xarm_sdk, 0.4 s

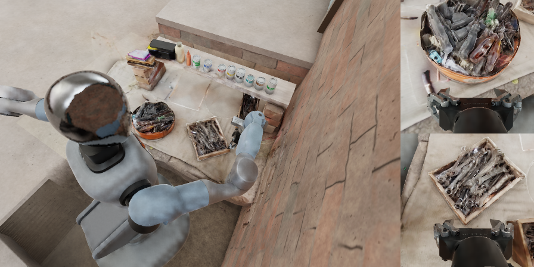R 568 -16 95, -15 27 -95, 84 54 2, 87. L 150 431 41, 42 -6 -91, 8 -99 11, 104. Camera 36 -417 1273, 31 41 -86, 79 -61 0
right.set_servo_cartesian([568.4, -15.5, 95.3, 178.6, -17.9, 122.9])
right.set_gripper_position(715)
left.set_servo_cartesian([149.5, 430.6, 40.9, 173.3, -24.1, 7.3])
left.set_gripper_position(850)

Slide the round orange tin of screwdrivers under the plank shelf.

right.set_servo_cartesian([568.4, -15.3, 95.3, 178.6, -17.8, 122.9])
right.set_gripper_position(706)
left.set_servo_cartesian([178.8, 434.7, 28.7, 173.3, -24.1, 7.2])
